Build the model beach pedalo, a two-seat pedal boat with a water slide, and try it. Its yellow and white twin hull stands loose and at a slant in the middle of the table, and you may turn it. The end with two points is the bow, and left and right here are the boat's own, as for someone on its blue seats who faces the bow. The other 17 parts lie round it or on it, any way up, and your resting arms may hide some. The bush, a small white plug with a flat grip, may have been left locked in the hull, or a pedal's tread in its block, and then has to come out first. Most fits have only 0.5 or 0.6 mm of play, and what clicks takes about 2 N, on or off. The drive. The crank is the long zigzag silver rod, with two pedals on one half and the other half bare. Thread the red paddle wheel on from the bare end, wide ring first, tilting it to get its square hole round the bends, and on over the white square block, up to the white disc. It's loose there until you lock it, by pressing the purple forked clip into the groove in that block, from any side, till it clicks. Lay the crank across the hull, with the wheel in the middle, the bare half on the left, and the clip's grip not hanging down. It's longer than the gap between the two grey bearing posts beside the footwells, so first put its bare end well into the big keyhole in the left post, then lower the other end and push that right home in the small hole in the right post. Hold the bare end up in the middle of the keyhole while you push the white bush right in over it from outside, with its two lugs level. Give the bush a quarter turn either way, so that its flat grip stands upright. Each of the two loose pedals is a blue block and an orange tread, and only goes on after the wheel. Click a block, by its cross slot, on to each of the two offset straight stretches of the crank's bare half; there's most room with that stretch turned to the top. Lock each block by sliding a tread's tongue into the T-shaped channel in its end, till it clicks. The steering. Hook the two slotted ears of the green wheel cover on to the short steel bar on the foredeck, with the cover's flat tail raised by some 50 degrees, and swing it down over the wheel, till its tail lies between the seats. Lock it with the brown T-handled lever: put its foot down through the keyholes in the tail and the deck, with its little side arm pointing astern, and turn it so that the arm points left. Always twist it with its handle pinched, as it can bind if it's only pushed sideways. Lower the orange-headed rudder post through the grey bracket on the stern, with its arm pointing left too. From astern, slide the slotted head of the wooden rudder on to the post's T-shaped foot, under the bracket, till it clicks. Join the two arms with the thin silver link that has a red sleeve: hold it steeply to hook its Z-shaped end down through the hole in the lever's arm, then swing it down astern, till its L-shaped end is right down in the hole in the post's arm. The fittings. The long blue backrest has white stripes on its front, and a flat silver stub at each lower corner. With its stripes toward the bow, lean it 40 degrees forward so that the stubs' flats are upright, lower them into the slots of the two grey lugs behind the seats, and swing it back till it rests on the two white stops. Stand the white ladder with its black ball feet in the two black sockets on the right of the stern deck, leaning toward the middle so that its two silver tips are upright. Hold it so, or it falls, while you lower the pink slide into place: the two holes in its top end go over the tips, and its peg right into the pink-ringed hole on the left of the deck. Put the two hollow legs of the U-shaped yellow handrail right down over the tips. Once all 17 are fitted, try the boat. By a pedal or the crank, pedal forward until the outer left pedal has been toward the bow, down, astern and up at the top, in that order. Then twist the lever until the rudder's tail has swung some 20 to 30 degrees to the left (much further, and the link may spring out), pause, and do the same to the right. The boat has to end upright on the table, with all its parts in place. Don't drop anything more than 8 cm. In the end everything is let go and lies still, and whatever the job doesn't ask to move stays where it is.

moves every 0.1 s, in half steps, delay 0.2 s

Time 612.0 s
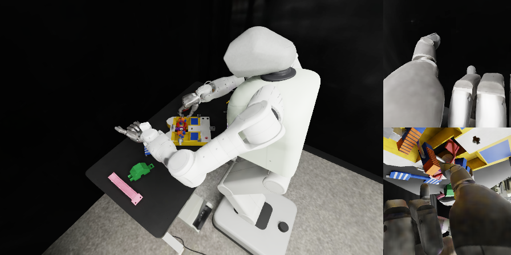C548 R490707459466590475594535500034e600644489 L406673399417449522478566572070e499641321

L511524489519492488500
L511526489521492488500
L509516495512496493500
L509516495512496493500
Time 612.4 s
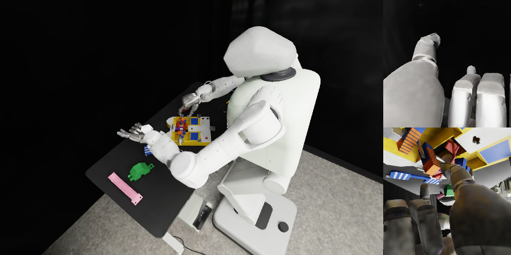C548 R490707459466590475594535500034e600644489 L408678397412454509479556580070e501644322

L510520492516494492500
L514524491517492489500
L510518492514494492500
L510518492514494492500
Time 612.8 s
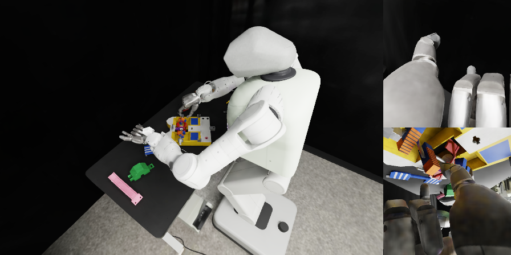C548 R490707459466590475594535500034e600644489 L410682395409459501479548585070e503647322

L512522491515494490500
L514524491515494490500
L513522489516492492500
L514522491514492492500
